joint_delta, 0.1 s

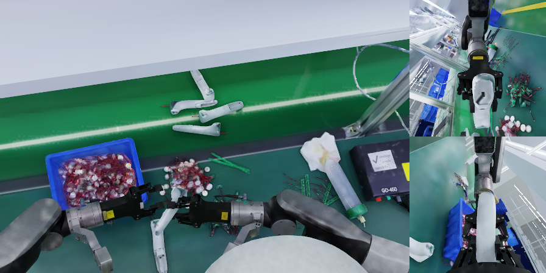R joints 15 38 -53 -107 -23 -22 9, 305 106 170, 20 98 -3, 53 -9 84, 27. L joints -76 71 116 -95 11 -50 12, 347 144 151, 17 -96 -22, -54 10 -84, 51. Camera 117 62 1073, 37 -6 -93, -16 -99 0

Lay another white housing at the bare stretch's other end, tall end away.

R500500500500500500500473 L520451499504496528520501
